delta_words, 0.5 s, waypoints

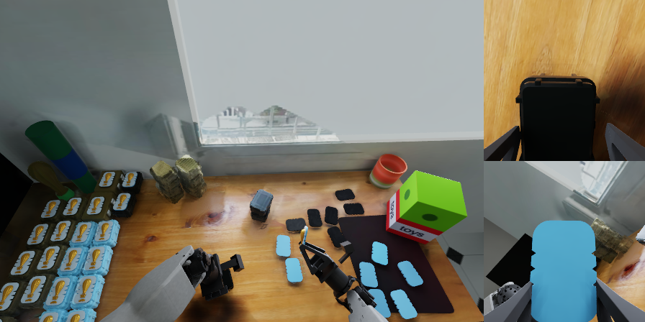R 179 711 271, -70 -28 66, 15 84 52, 49. L -83 843 209, 22 97 4, 30 -3 -95, 72. Base. Camera 901, -1 76 65, 100 1 0

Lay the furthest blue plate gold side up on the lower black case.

R right 0 tipaway 0 close 41 L right 36 up 49 away 27 tipnear 8 ccw 5 tipright 16 open 2
